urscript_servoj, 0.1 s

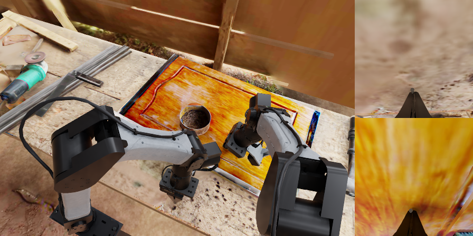R joints 14 121 89 -51 -20 111, 399 -74 44, 4 37 -93, -99 11 0, 0. L joints -43 110 66 -60 15 -45, 170 12 14, -35 -3 -94, 7 -100 1, 0. Camera 27 -60 691, 51 24 -82, 43 -90 0
servoj([0.2418, 2.1041, 1.5529, -0.8894, -0.3527, 1.9400]) # right
rq_move(255) # right
servoj([-0.7496, 1.9243, 1.1578, -1.0472, 0.2649, -0.7839]) # left
rq_move(255) # left

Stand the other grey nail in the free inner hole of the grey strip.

servoj([0.2458, 2.0946, 1.5826, -0.9348, -0.3344, 1.9420]) # right
servoj([-0.7492, 1.9089, 1.1762, -1.0901, 0.2552, -0.7807]) # left
